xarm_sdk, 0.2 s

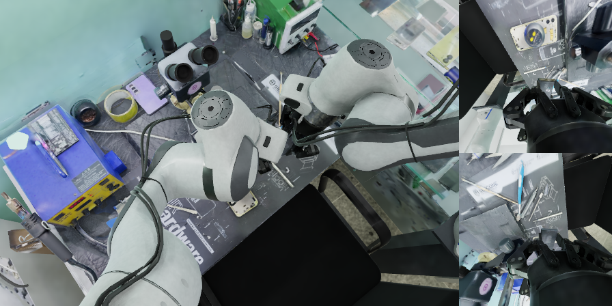R 467 -137 156, 4 25 -97, -98 22 1, 42. L 483 -75 155, -8 -33 -94, 97 -22 0, 41. Camera 305 140 937, 27 -17 -95, -54 -84 0
right.set_servo_cartesian([467.0, -137.1, 155.6, 179.2, 14.8, -102.9])
right.set_gripper_position(403)
left.set_servo_cartesian([483.3, -75.0, 155.3, -180.0, 20.1, 77.2])
left.set_gripper_position(402)

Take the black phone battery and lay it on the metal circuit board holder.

right.set_servo_cartesian([467.9, -135.5, 157.4, 179.5, 15.0, -103.1])
right.set_gripper_position(20)
left.set_servo_cartesian([483.2, -74.6, 155.6, -179.9, 20.0, 77.2])
left.set_gripper_position(13)
